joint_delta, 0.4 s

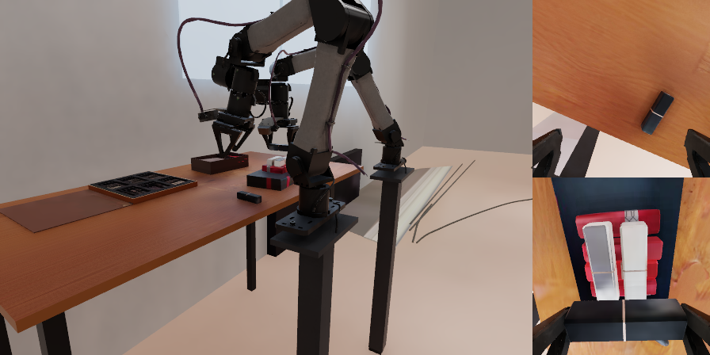R joints 44 121 105 -74 0 -51, 293 -25 119, -1 0 -100, 100 8 -1, 75. L joints -12 74 57 -61 -8 -33, 248 282 153, 23 9 -97, 38 -93 0, 89. Camera -290 914 287, 54 -80 -24, -83 -56 0

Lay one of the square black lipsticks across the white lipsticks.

R504499502500500494490 L500500500500500500501
